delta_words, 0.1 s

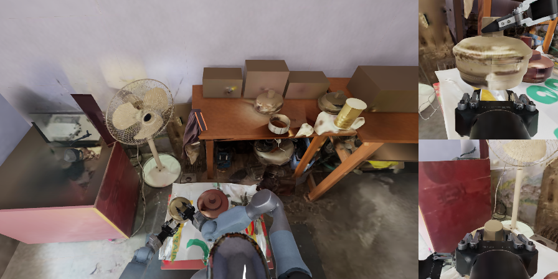R -208 1196 541, -68 35 65, 69 0 72, 41. L -223 1318 496, 52 32 79, 84 -1 -54, 48. Camera 1379, -1 74 68, 100 1 0

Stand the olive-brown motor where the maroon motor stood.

R left 1 down 11 near 13 tipnear 1 ccw 1 tipright 1 close 41 L left 1 up 19 away 13 tipaway 2 ccw 1 tipright 1 open 1
